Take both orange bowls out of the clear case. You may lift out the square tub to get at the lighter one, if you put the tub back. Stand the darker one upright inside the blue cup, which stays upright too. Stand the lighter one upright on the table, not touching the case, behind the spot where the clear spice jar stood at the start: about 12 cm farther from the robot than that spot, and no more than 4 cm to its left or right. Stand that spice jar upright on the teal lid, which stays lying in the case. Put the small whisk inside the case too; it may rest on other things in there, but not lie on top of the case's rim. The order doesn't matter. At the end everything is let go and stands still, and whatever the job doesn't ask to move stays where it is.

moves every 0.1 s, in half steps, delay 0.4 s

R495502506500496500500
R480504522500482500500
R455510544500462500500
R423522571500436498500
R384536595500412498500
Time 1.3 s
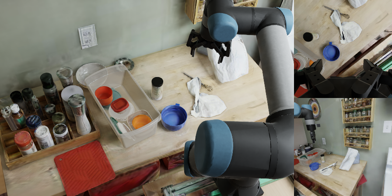C551 R551719468498600502594502465085

R342554613500388498500
R299576618500370498500
R332566592500394498500
R299586582500386498500
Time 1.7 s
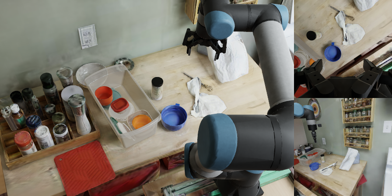C551 R547719473498600502598502478085

R270606567500378498500
R310590549500402498500
R277612534500390498500
R255632514500384498500
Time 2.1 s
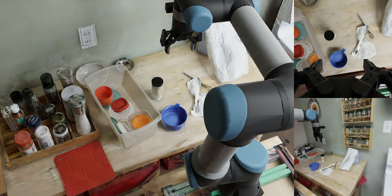C551 R530725485498600501598501520085

R303610504500406498500
R284626484500400498500
R284634466500402498500
R330608467500424498500
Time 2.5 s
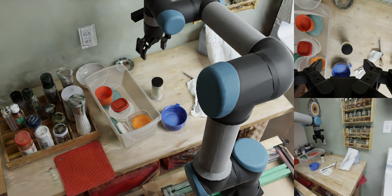C551 R502737493499600501576500565085

R333612457498424498500
R356602453498434498500
R384584458498446498500
R417562468500462498500
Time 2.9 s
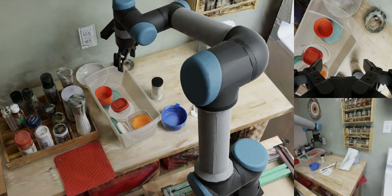C551 R477752493499600501543500590085

R450540477500476498500
R473524487500488500500
R487514493
R494508495
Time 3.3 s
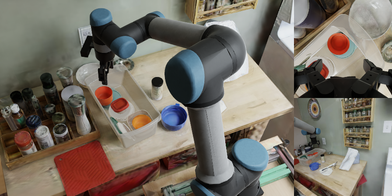C551 R459763488500600500517500599085

R496506496
R498504496
R500504498
hold
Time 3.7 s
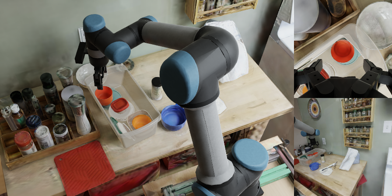C551 R454767486500600501510500600085

hold
hold
hold
R502510500500498498460
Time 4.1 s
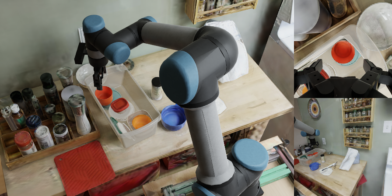C551 R454767486500600500509500600085

R502520500500496500460
R502526500500494500460
R500530500500492500460
R500530502500492500460
R500530502500492500460
R500526502500494500464
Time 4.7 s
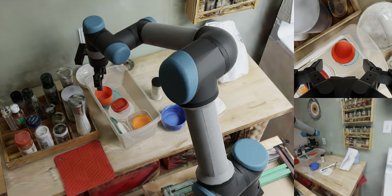C551 R454768486500600500508500600076

R500524502500494500465
R500520502500496500479
R500520502500496500494
R500518502
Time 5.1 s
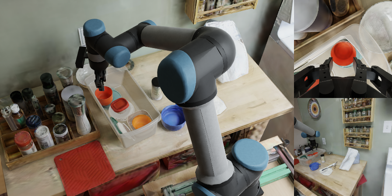C551 R454771486500600500505500600043

R502516502500496500500
R502516502
R502514502
R502512502500496500500
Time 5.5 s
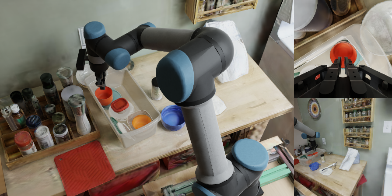C551 R454774486500600500503500600008

R502510502
R502510502
R502510502
R500510502
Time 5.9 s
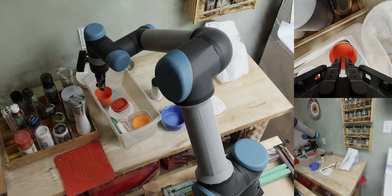C551 R454776486500600500501500600009

R500508502
R500508502500498500500
R502508502
R502508502
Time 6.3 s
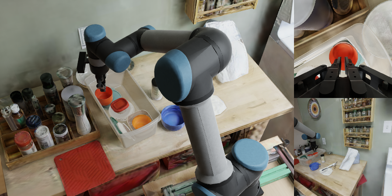C551 R454778486500600500500500600009

R502508502
R502508502500498500500
R502508502
R502506502
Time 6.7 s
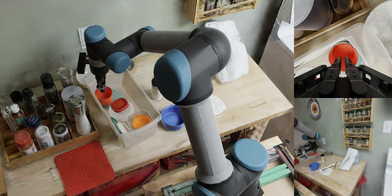C551 R454778486500600500500500600009

R502504502
hold
hold
hold
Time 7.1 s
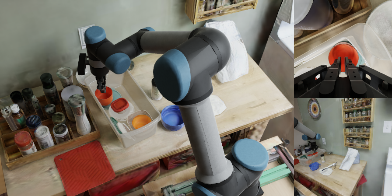C551 R454780486500600500499500600009

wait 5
R498512500
R498524500500498500500
R498536500
R498544500500496500500
R498546500
R498540500
R498536498
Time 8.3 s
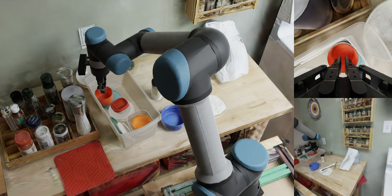C551 R454781486500600500499500600009

R500528498
R500520498
R500514496
R500510496
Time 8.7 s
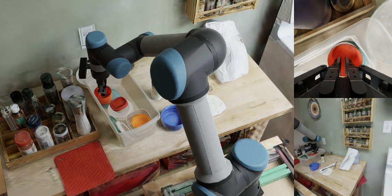C551 R454786487500600500497500600009

R500510496
R500510496
R500510496500498498540
R500510496498498498540
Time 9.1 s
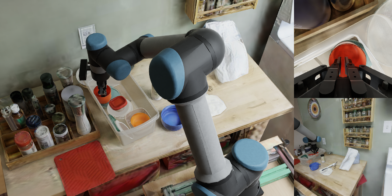C551 R454788487499600500497500600009

R500510496498498498540
R500510496498498498540
R500506496500500500526
R500506498500500500526
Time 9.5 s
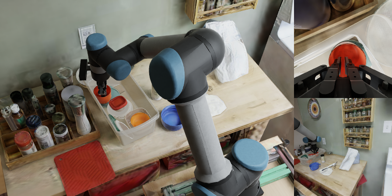C551 R454788487499600501497499600009

R500506498500500500526
R500504498500500500526
R500504498500500500526
R500504498500500498526
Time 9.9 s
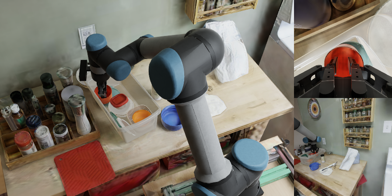C551 R454788487500600500496500600023

R500504498498500498526
R500492498498500498526
R500480498498500500526
R500470498500500500526
R500458498500500500526
R498450502502500500526
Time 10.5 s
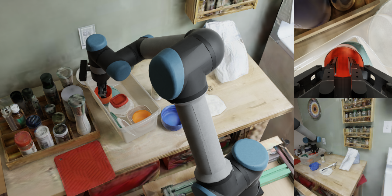C551 R454788487500600501496499600023

R498444504502500500526
R498448504502500500526
R496448504502500500526
R496446502502500502526
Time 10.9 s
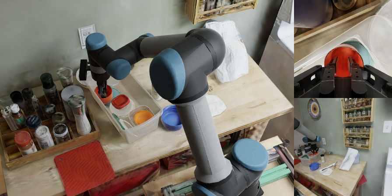C551 R454787486500600499496501600023

R496444502502500502526
R496440502502500502526
R496440502502500502526
R496438502500500500526
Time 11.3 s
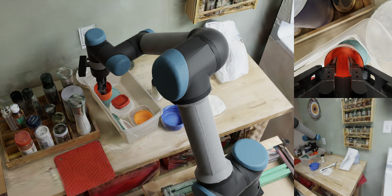C551 R454781486501600500496500600023

R498446502500500500526
R498446502500500500526
R498446502502500500526
R498442502502500502526
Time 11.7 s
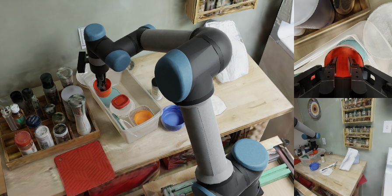C551 R454777486500600500497500600023

R498440502502500502526
R496440502502500502526
R498438502502500502526
R498446502502500500526
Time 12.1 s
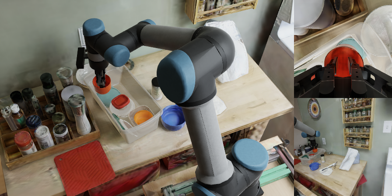C551 R454771486501600499497501600023

R498458502502500500526
R498470502502500500526
R498478502502500500526
R498484500502500502526
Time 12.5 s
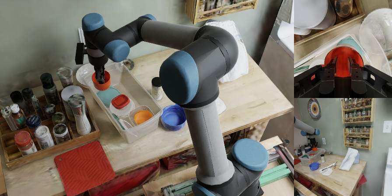C551 R454765486500600500497500600023

R496486500502500502526
R496488500502500502526
R496490500500500502526
R498492500500500500526
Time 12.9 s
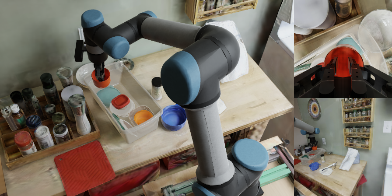C551 R454762486501600500497500600023

R498494500500500500526
R500498500500500500526
R500500500500500500526
R500502500500500500526
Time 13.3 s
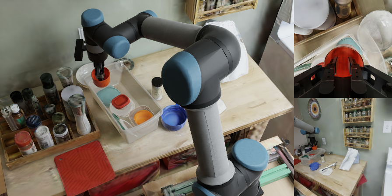C551 R454761486500600500497500600023

R500502500500500500526
R500502500500500500526
R514498499500500500526
R552490499500504500526
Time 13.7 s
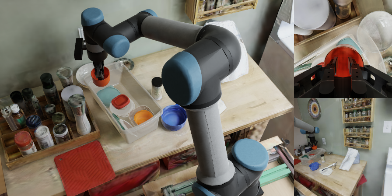C551 R454760486500600500497500600023

R607476495500510500526
R672466485500516500526
R728464467500524500526
R769470443500528500526
R718480448500524500526
R727494424500526500526
R723512404500526500526
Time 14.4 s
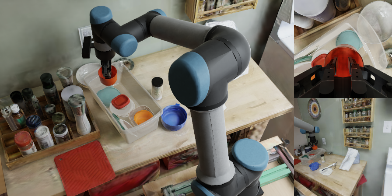C551 R461758486500600500499500600023

R725528386498528500526
R674528405498522500526
R655538401498520500526
R626542408500518500526
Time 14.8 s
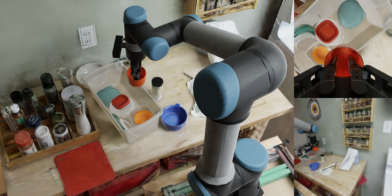C551 R493754479500600501511499599023

R598538423500514500526
R568530445500510500526
R542522466500506500526
R522514482500504500526
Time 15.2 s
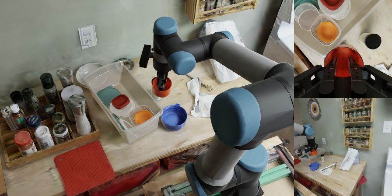C551 R516756468500600500520500598023

R511510491498502500526
R507506495498502500526
R504504496498500500526
R504504498498500500526
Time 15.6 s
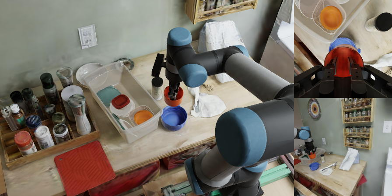C551 R525760460500600501525500597023

R502502498500500500526
R500502500500500500526
R500500500500500500526
R498500500500500500526
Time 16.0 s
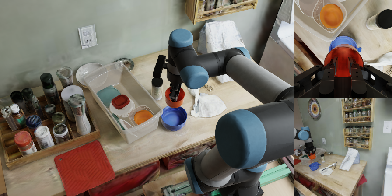C551 R526760459500600500526500597023

R498500500500500500526
R500512502500500500526
R500524502500500500526
R500534502500500500526
R502542502500500500526
R502540502500500500526
R502542502500500500526
R502544502500500500526
